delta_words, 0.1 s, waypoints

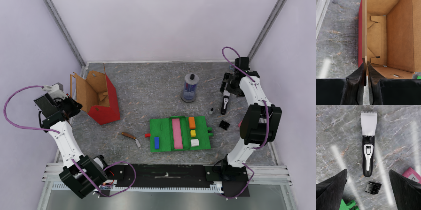R 367 842 550, 16 89 42, 94 -1 -34, 74. L -416 760 441, -1 56 83, 91 -33 23, 2. Camera 970, -3 87 50, 100 4 0

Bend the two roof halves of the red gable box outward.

R up 1 near 1 tipaway 0 open 1 L right 3 down 1 away 4 tipaway 1 cw 3 tipright 3 open 13
